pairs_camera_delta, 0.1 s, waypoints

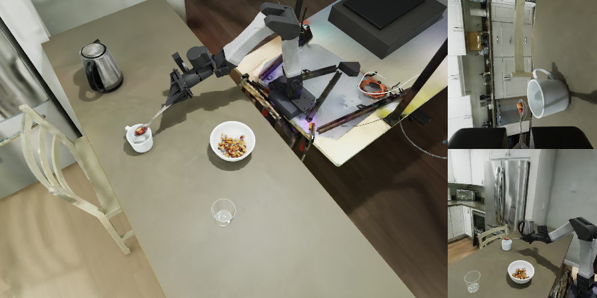R -196 -160 1183, -86 51 7, 26 32 91, 1. Camera 1094, 0 -51 -86

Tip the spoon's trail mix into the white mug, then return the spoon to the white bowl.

position x=-16 y=+2 z=-4 rotation rx=-0.5 ry=-0.8 rz=+3.4 grip=-1
